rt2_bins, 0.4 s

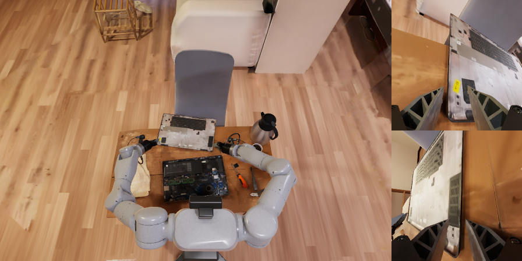R 529 -84 18, 44 68 -59, -8 -62 -78, 21. L 564 293 20, 65 -49 -58, -12 -82 56, 31. Camera -82 29 1374, 47 1 -88, 0 -100 -1

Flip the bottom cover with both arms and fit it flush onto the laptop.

0 129 135 129 130 129 127 193 127 127 128 128 128 128 161
